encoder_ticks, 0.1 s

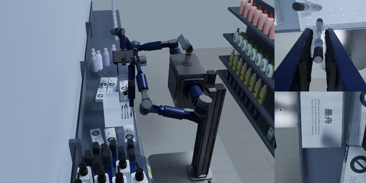R joints -14 73 65 -84 72 134 -37, 410 -211 178, 0 26 -97, 100 0 0, 80. L joints -10 100 -36 -70 -86 129 -77, 383 137 150, 1 7 -100, -8 -99 -7, 9. Camera 490 1562 1227, -8 -82 -56, -99 10 0
1887,2882,2790,1094,2864,3574,1625,80,1933,3189,1642,1253,1065,3515,1175,9

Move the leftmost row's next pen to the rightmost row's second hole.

1887,2882,2790,1094,2864,3574,1625,79,1925,3179,1624,1202,1061,3521,1140,3
